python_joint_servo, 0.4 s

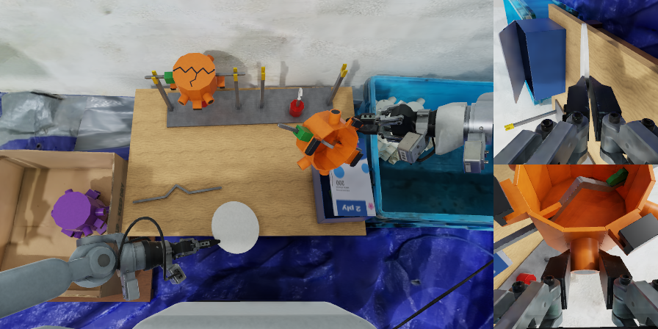R joints 87 42 -160 102 -15 46 33, 432 -215 502, 24 82 -52, 32 44 84, 23. L joints 20 -8 78 -118 64 -9 -21, 204 92 275, 19 -86 -47, -8 47 -88, 4. Camera 143 1 1184, 28 1 -96, 0 -100 -2
right.servo_j([1.516, 0.732, -2.788, 1.786, -0.254, 0.808, 0.573])
right.gripper.move(0.023)
left.servo_j([0.347, -0.139, 1.358, -2.055, 1.119, -0.163, -0.366])
left.gripper.move(0.004)

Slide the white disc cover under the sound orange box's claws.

right.servo_j([1.383, 0.662, -2.793, 1.880, 0.045, 0.775, 0.542])
right.gripper.move(0.000)
left.servo_j([0.177, -0.039, 1.222, -1.929, 1.352, -0.422, -0.781])
left.gripper.move(0.000)
